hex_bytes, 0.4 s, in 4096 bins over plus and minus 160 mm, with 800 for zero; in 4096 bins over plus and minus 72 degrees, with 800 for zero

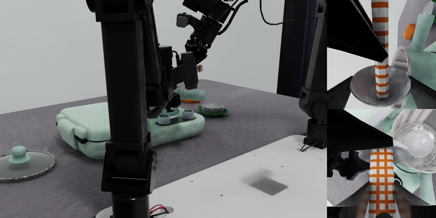R 58 155 938, -47 88 7, 12 -1 99, 33. L 7 169 943, 12 2 99, 17 98 -4, 77. Camera 361, 0 27 96, 100 0 0

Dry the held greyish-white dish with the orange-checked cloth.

7FF86A800804800802C207F98028018007FB800420
